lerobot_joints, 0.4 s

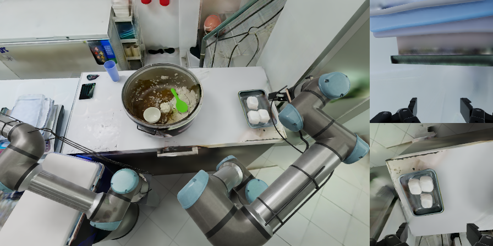R joints 45 -127 110 -94 -71 -41, 372 -366 431, 47 -1 -88, 1 100 0, 87. L joints 163 -28 26 -106 -108 -30, 228 1219 177, 38 19 -91, -91 -13 -40, 67. Camera -141 33 1090, 47 2 -88, 8 -100 2
{"right_j1.pos": 44.8, "right_j2.pos": -126.6, "right_j3.pos": 109.7, "right_j4.pos": -94.2, "right_j5.pos": -70.8, "right_j6.pos": -40.8, "right_grip.pos": 100, "left_j1.pos": 163.0, "left_j2.pos": -28.0, "left_j3.pos": 25.8, "left_j4.pos": -105.9, "left_j5.pos": -107.7, "left_j6.pos": -29.8, "left_grip.pos": 76}

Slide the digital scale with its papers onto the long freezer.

{"right_j1.pos": 44.8, "right_j2.pos": -126.6, "right_j3.pos": 109.7, "right_j4.pos": -94.2, "right_j5.pos": -70.8, "right_j6.pos": -40.8, "right_grip.pos": 100, "left_j1.pos": 163.0, "left_j2.pos": -26.2, "left_j3.pos": 36.4, "left_j4.pos": -111.6, "left_j5.pos": -110.4, "left_j6.pos": -30.4, "left_grip.pos": 75}
